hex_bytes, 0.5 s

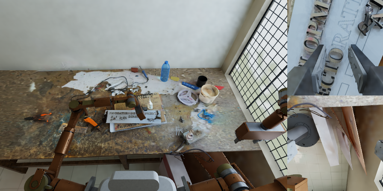R 492 720 281, -2 100 -1, 100 2 -1, 84. L -22 1004 608, 28 96 5, 28 -4 -96, 21. Camera 1053, -1 78 63, 100 2 0

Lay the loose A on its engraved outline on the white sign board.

8008008008008008000118B28F37CA9638CA3C6BEC
